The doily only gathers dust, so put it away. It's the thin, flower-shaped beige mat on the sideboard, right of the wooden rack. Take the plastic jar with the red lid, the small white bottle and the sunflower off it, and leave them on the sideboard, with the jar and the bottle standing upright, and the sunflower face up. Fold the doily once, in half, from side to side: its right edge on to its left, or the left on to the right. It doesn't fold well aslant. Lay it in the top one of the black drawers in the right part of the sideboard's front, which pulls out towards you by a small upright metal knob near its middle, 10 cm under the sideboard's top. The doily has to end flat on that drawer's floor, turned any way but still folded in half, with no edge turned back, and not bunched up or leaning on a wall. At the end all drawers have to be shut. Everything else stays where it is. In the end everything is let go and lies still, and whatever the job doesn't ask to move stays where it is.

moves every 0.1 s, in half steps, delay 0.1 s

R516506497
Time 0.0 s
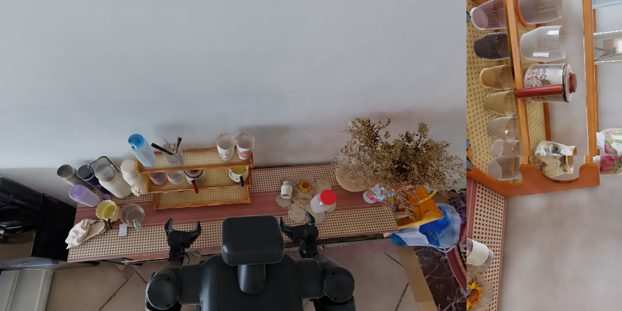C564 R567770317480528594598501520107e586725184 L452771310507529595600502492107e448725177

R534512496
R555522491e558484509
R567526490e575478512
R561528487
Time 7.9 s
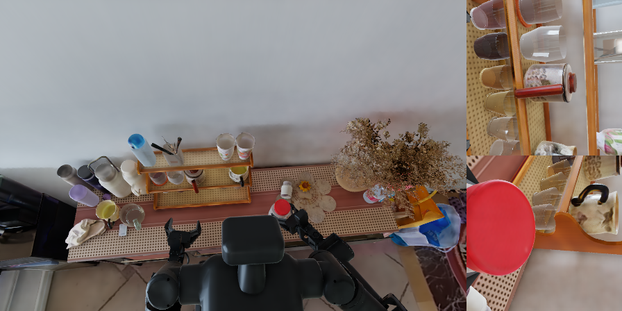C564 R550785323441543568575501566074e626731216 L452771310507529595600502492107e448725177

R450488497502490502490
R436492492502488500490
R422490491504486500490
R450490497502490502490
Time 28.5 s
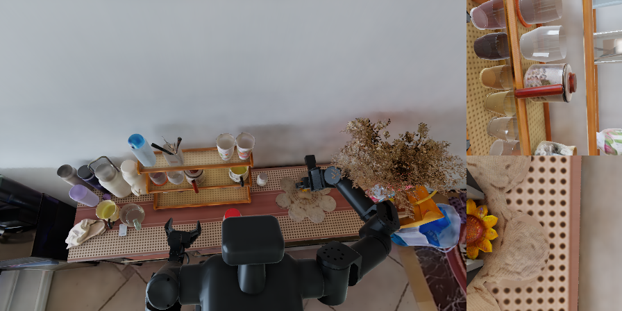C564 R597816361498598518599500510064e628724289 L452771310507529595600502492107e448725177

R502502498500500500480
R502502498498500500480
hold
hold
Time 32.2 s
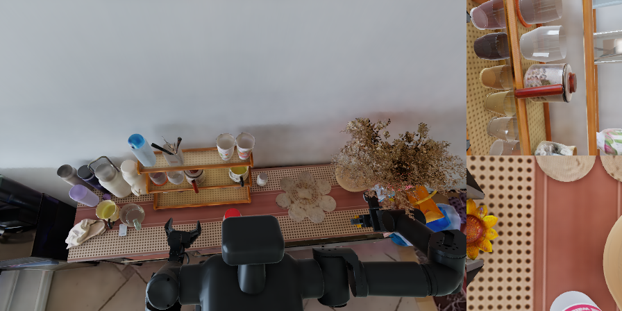C564 R657809314499599517599499510064e646684257 L452771310507529595600502492107e448725177

R506522498
R504516500
R500514504
R496514506
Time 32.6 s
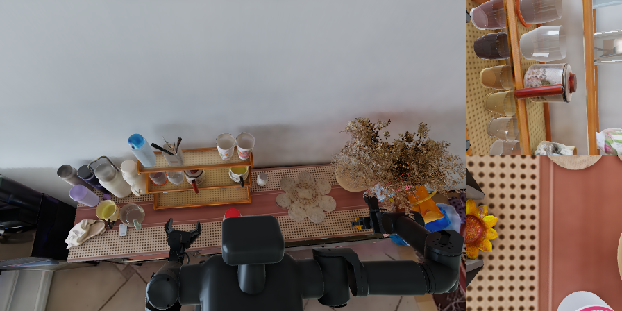C564 R658813313499599516599499510064e646688258 L452771310507529595600502492107e448725177

R496514506
R496514504
R496512504
R496506506502500502514
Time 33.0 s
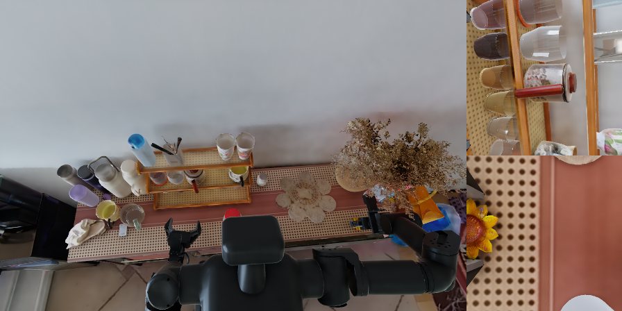C564 R658815313499599516599500510064e646690258 L452771310507529595600502492107e448725177

R498502506502500500514
R498500504502500500512
R494500504
R494498506
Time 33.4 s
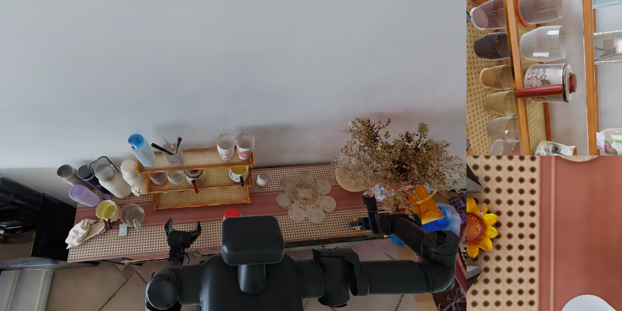C564 R659816313499599517600499510078e646690259 L452771310507529595600502492107e448725177

R494498506
R496498506
R496498504
R498498504
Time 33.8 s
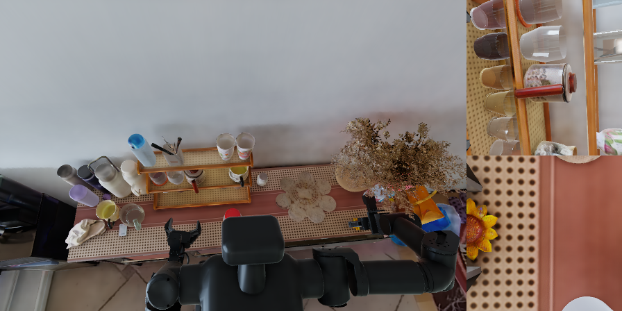C564 R658816313498599517599500510078e646690258 L452771310507529595600502492107e448725177

hold
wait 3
R500480500
R500462500
R485450475506500500500
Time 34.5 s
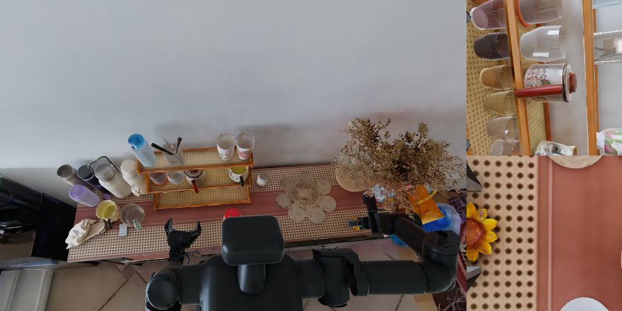C564 R658813313498598517600500510078e646688258 L452771310507529595600502492107e448725177

R467450450512500501500
R462474426510500501500
R462496426510500501500
R460504426510500503500
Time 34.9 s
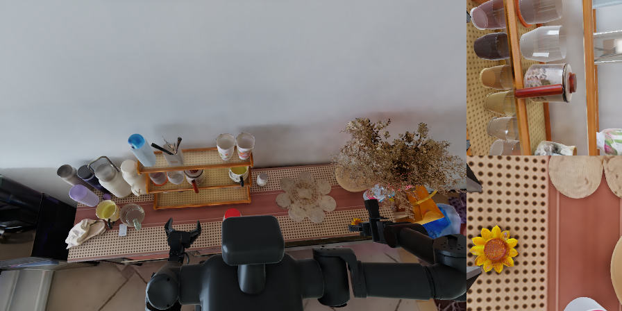C564 R651805306498596527599500510078e644675253 L452771310507529595600502492107e448725177

R473504444
R473504444506502500500
R465502444512500501500
R458506425510500503500
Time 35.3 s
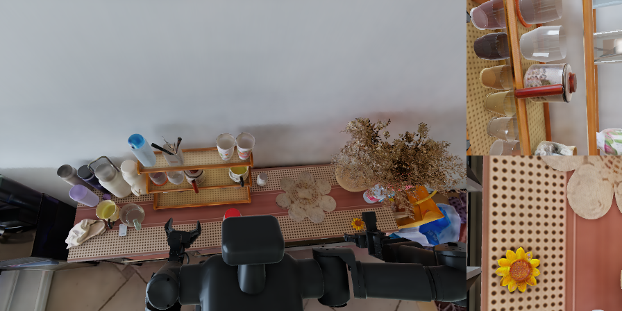C564 R644805296497594535599500510078e644672250 L452771310507529595600502492107e448725177

R475504446
R473504446506502502500
R465502444512500501500
R454510425510502503500e508528506
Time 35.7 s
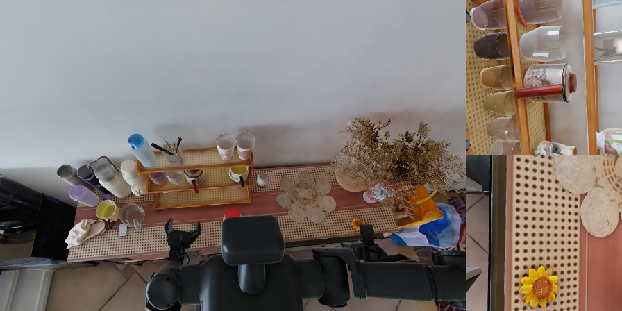C564 R638805287496590543599499510078e644673249 L452771310507529595600502492107e448725177

R467508446506502502500e506524508
R469526450508500502492
R464538456516500503492
R455550443516500505494
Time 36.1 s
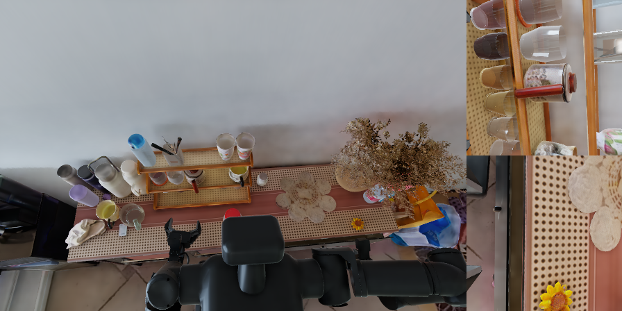C564 R631808278496585552600499510074e645680250 L452771310507529595600502492107e448725177

R474534460508500502500
R481546479508498502486
R488560497516500501486
R476576495516498503490
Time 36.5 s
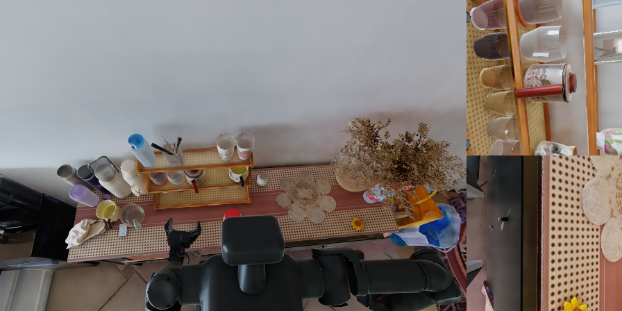C564 R626818274495578562600499509059e646700250 L452771310507529595600502492107e448725177

R482550491508498502500
R486546493506498502487
R494548500508500500487
R488548499508498500491
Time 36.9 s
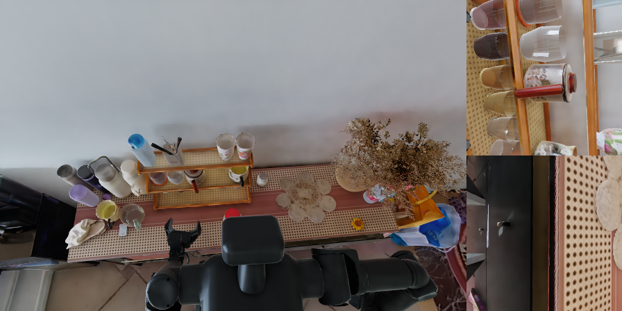C564 R624828274493573568600500509046e642717251 L452771310507529595600502492107e448725177

R492538500508500500500
R494532500506500500500
R494520498
R496516498502500500494
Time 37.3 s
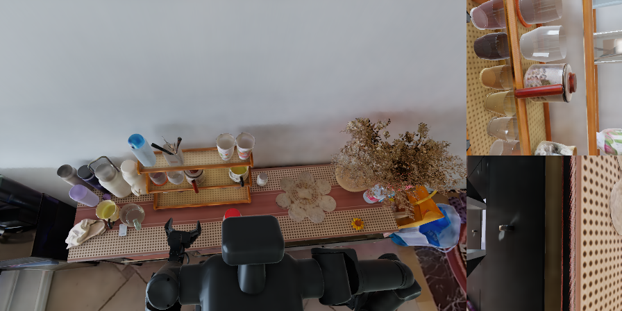C564 R622834275493570571600500510044e639727250 L452771310507529595600502492107e448725177

R498516500504500500494
R494516498e489518481
R496516498502500500500e491514481
R500516496502500500500
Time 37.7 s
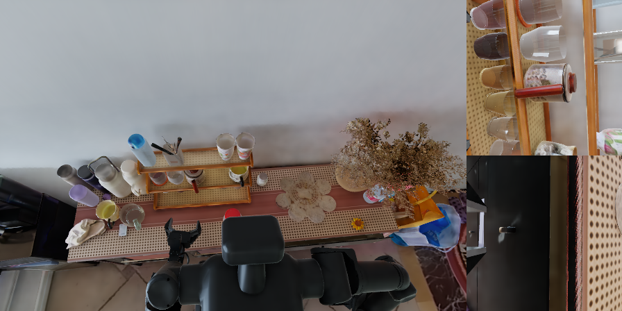C564 R622837275493568573600500510038e637730249 L452771310507529595600502492107e448725177

R498516496504500500500
R498510498
R496504496
hold
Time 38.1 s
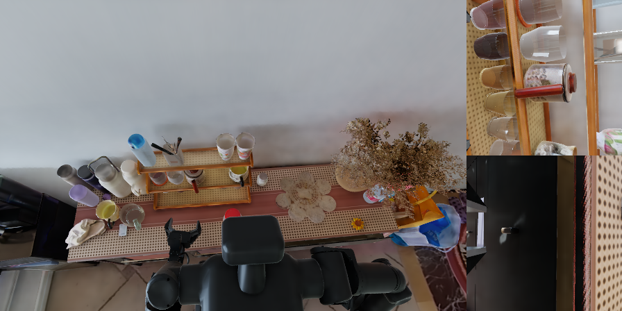C564 R622839275493567574600500510038e635733247 L452771310507529595600502492107e448725177

hold
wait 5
R499506516
R496512530
R498508528
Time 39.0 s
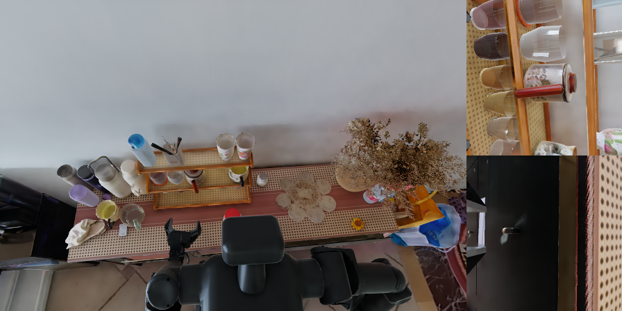C564 R621841277493567574600500510038e635733247 L452771310507529595600502492107e448725177

R497506524500500502494
R497508524500500502494
R498506528
R499504522
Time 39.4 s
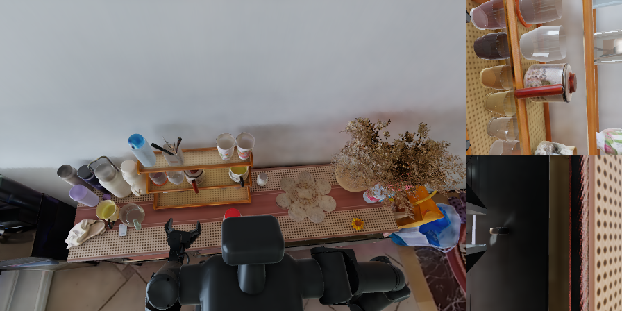C564 R621842281492567574600501510033e635733249 L452771310507529595600502492107e448725177

R497504516
R497502514
R497502516
R499502518
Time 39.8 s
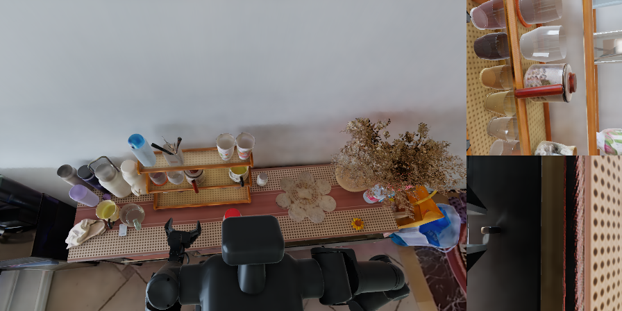C564 R620843284492567574599501510033e635733250 L452771310507529595600502492107e448725177

R501502518
R501502512500500498467
R502500506500500500467
R500498504500500500479
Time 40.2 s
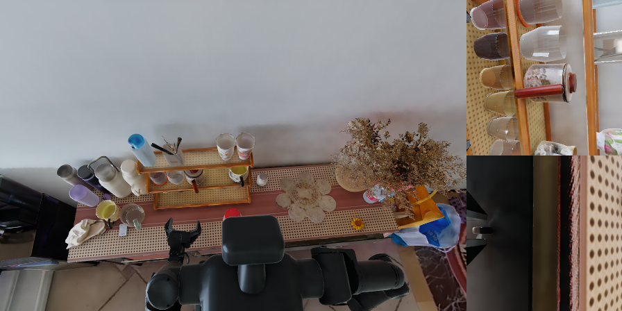C564 R621843286493567574600500510008e635733251 L452771310507529595600502492107e448725177

R500498502500500500493
R500500502500500500493
R500500502500500500493
R500498502
R500498502
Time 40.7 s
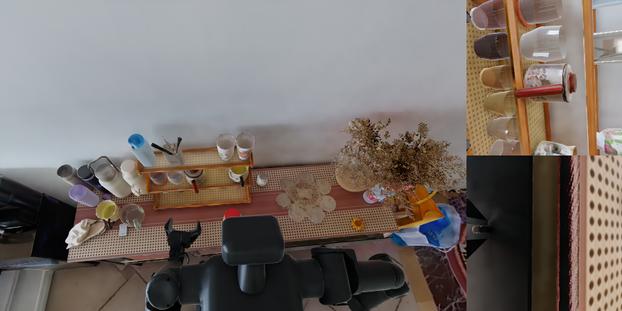C564 R621843286493567574600500510008e635733251 L452771310507529595600502492107e448725177

R500500502
R500500502
R501500488
R502500474
R505500446
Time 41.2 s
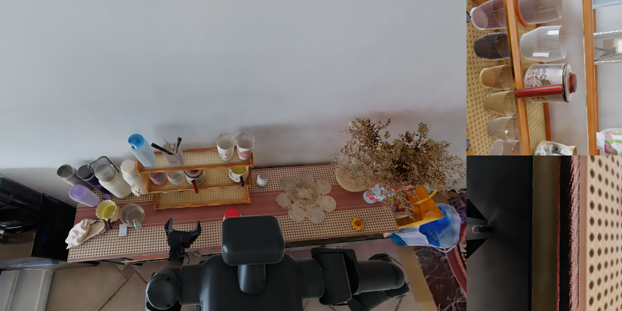C564 R621843285493567574600500510008e635734250 L452771310507529595600502492107e448725177

R506500424
R507500412
R507500412
R506500426
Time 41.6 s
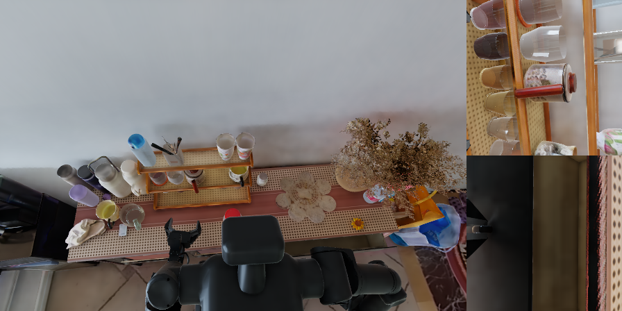C564 R622843271493566574600500510008e632737243 L452771310507529595600502492107e448725177

R506500426e485506445
R507500422e482506435
R508500424
R507500418
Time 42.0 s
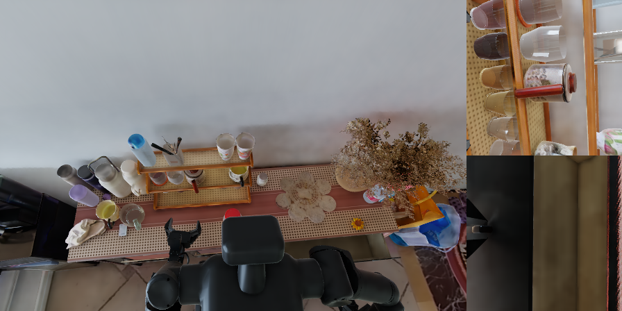C564 R623843259493566574600500510008e628739234 L452771310507529595600502492107e448725177

R507500418
R506500426
R506500432e470500438
R505500442e469498440
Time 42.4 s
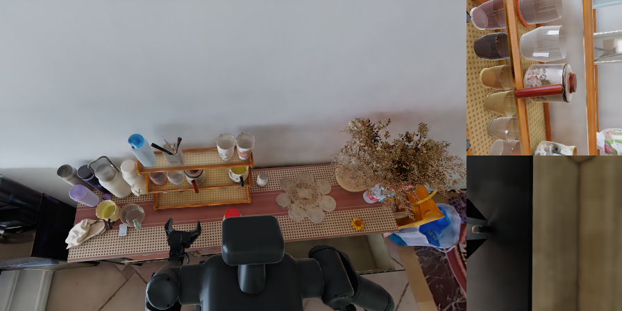C564 R624843247492566574599500510008e623741224 L452771310507529595600502492107e448725177

R505500444
R505500450
R502500460
R501500476
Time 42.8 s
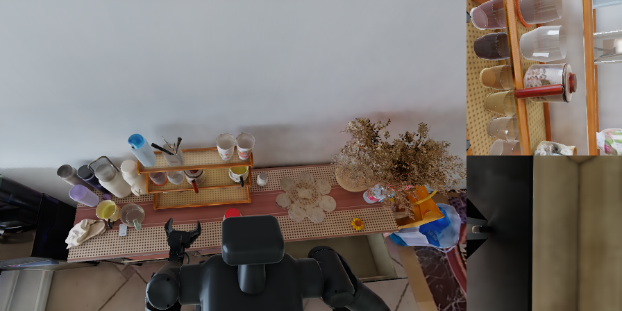C564 R625843239492566574599500510008e618741217 L452771310507529595600502492107e448725177

R501500478
R501500478e482496473
R502500474e480496471
R504500472
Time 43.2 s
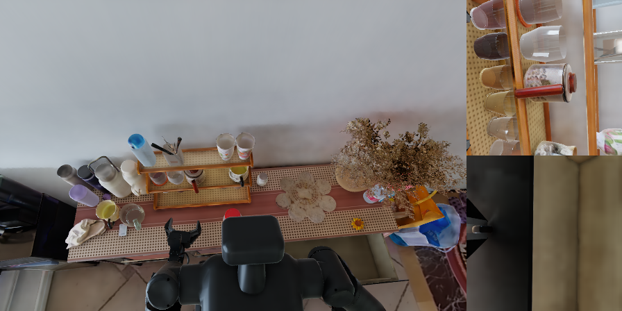C564 R625843238492566575599500510008e616741214 L452771310507529595600502492107e448725177

R502500470
R501500476
R501502482498500500522
R501502488498500500523
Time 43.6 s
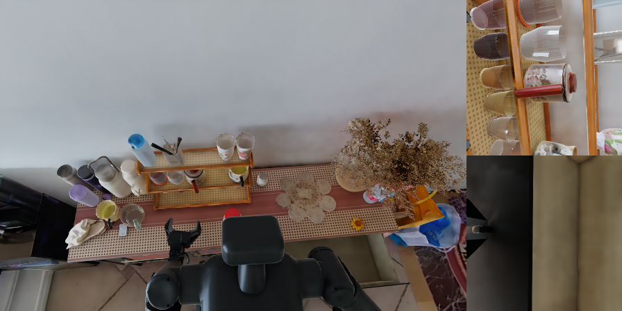C564 R626843234492566574599500510010e613742211 L452771310507529595600502492107e448725177

R501500490498502500518
R500500494498500500505
R500500494
R502502494
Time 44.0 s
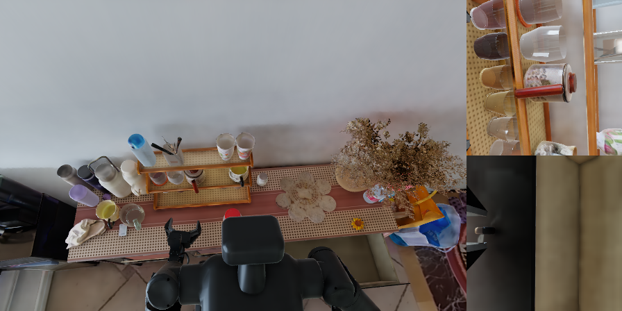C564 R625843234492567574599500510029e612742211 L452771310507529595600502492107e448725177

R502502494
R500502496
hold
hold
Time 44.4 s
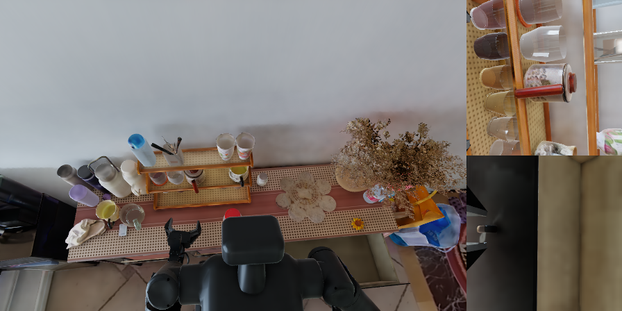C564 R626843233493567574599500510029e612742210 L452771310507529595600502492107e448725177

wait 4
R501484488
R503470476
R505436478
R503410486
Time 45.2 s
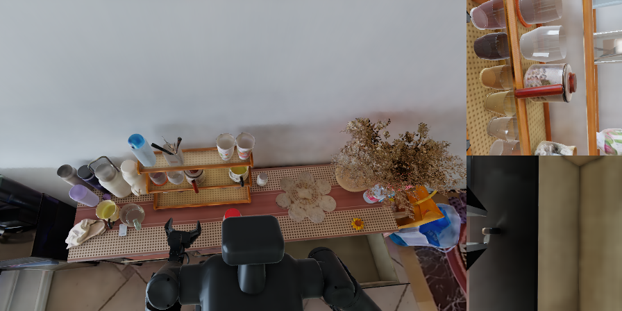C564 R625838231493567574600500509029e616738210 L452771310507529595600502492107e448725177

R506392492e587408525
R504388496e579398525
R506394532500502496500
R493410560496502496500
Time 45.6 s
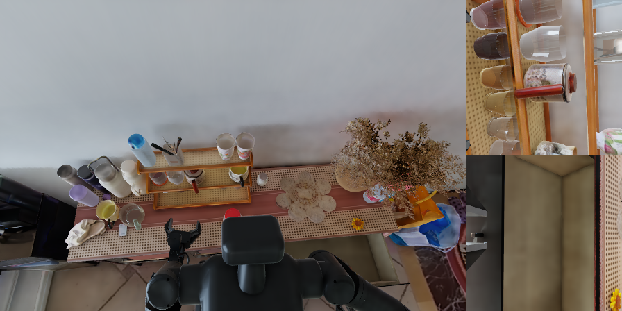C564 R625815230493568573600500510029e633720218 L452771310507529595600502492107e448725177

R484444577498500496500
R480472573498498498500
R478482573498500498500
R485486549
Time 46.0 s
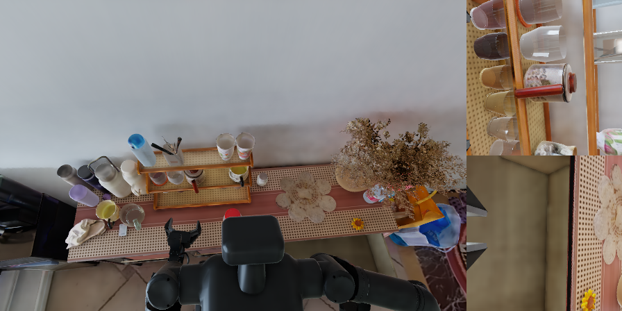C564 R621808243495569572600497509029e642709231 L452771310507529595600502492107e448725177

R485488549498500498500
R482488561
R480482577498498496500
R487488551
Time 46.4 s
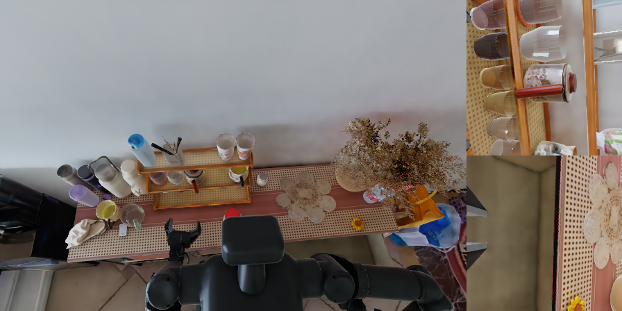C564 R618805255497571570599494509029e645704242 L452771310507529595600502492107e448725177

R485488553
R482488563498502496500
R478482577
R483486553500498500500
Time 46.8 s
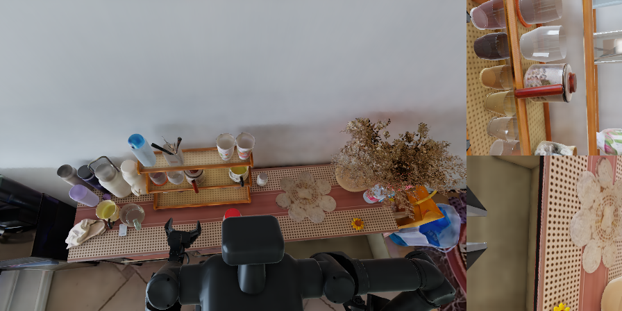C564 R615803265499572569599493509029e646701251 L452771310507529595600502492107e448725177

R485488551498498498500
R480486563498500496500
R473482579500500496500
R483488553e493488546
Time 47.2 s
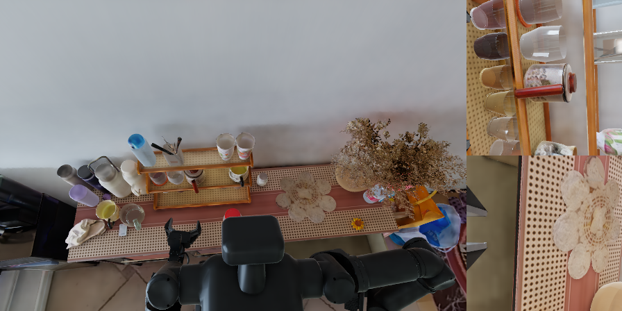C564 R611801276501574567599491509029e646697260 L452771310507529595600502492107e448725177

R479488551500498498500e491490546
R473492553496498496500
R466486570
R477488551502498498500
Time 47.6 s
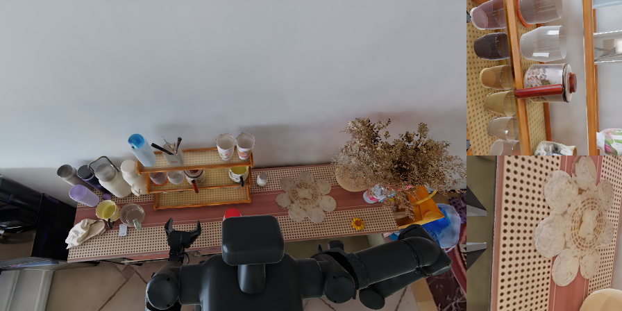C564 R606799288503575566599488510029e644693269 L452771310507529595600502492107e448725177

R471490548502498496500
R463494556500498494500
R452488569502496496500
R469490548
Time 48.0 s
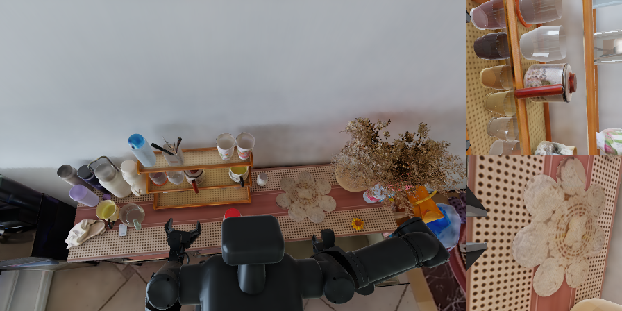C564 R600799297505576565598484511029e643692273 L452771310507529595600502492107e448725177

R465492546502498496500
R455498549500496494500
R442494561504496496500
R464494542
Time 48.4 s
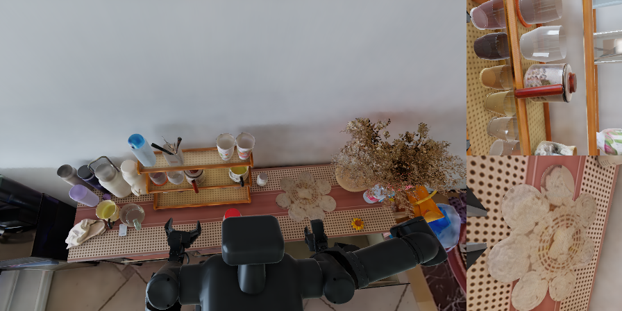C564 R593798305506576565597480514029e643693272 L452771310507529595600502492107e448725177

R460496538504498498500
R454504533502496496500
R464496532504500498500
R468494540504504496500
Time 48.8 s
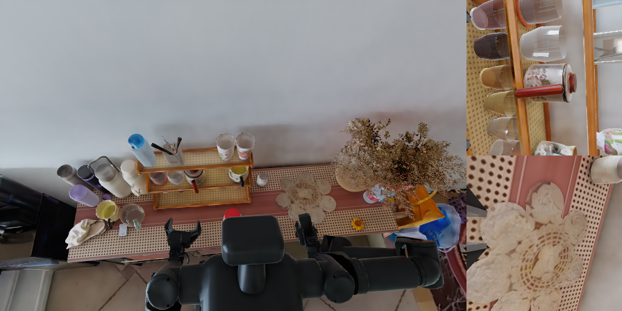C564 R584800311507576565596477517029e644706255 L452771310507529595600502492107e448725177

R468492540e477578441
R453490547508500500500
R447498547504496494500
R435498554504496496500
